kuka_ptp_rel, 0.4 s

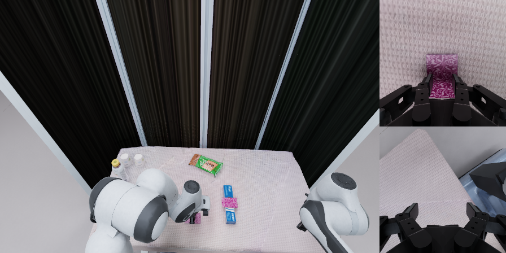R joints 18 -56 -50 -158 -42 109 80, 271 -434 246, 0 0 -100, -82 57 0, 81. L joints -10 14 -17 -153 15 165 4, 349 44 27, -1 0 -100, -100 1 1, 34. Camera -64 29 1151, 70 3 -72, 3 -100 -2

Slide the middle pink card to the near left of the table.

L: PTP_REL {A1 -0.03, A2 0.10, A3 0.04, A4 0.04, A5 0.09, A6 0.07, A7 -0.07}
L: GRIP(33.7)
